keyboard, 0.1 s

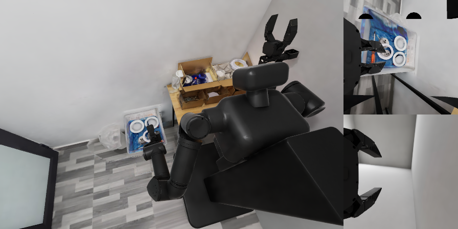R 474 277 657, -17 -95 25, -11 27 96, 108. L -152 1051 434, -21 80 56, 94 1 34, 36. Camera 885, 0 86 51, 100 0 0

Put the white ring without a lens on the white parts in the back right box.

L> a1 f10 x4
